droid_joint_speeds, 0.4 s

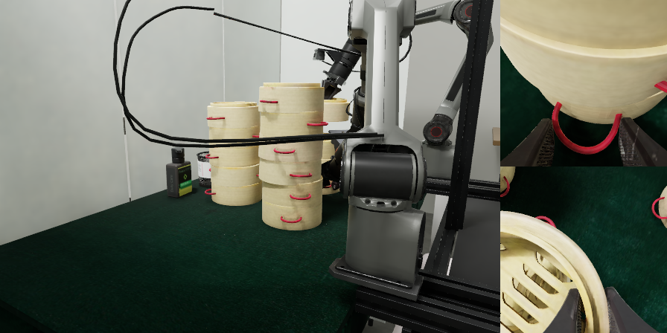R joints 2 74 -60 14 55 -36, 310 -254 239, 44 22 -87, 51 -86 4, 15. L joints -71 122 -56 -59 -26 36, 226 -108 32, 57 -46 -69, -64 -77 -2, 41. Camera -106 773 289, 53 -82 -22, -84 -54 0

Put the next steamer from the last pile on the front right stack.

[0.10, -0.17, 0.15, -0.01, -0.05, -0.08, 1.00, 0.00, 0.00, 0.00, 0.00, 0.00, 0.00, 1.00]
